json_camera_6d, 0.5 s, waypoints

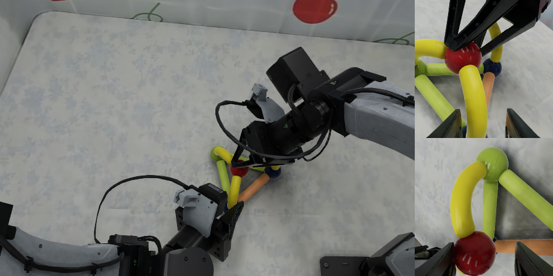R 74 43 625, -56 47 69, 79 6 61, 49. L 40 118 606, 62 -51 60, 78 38 -49, 36. Camera 678, -1 -41 -91
{"right": {"position": [0.074, 0.043, 0.625], "rotation": [-0.246, -0.881, 0.404, 0.794, 0.056, 0.606], "gripper": 0.049}, "left": {"position": [0.040, 0.118, 0.606], "rotation": [-0.026, -0.774, -0.632, 0.785, 0.376, -0.493], "gripper": 0.036}}

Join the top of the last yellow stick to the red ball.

{"right": {"position": [0.108, 0.034, 0.596], "rotation": [-0.158, -0.962, 0.224, 0.832, -0.008, 0.555], "gripper": 0.035}, "left": {"position": [0.016, 0.126, 0.596], "rotation": [-0.140, -0.902, -0.407, 0.733, 0.182, -0.655], "gripper": 0.047}}
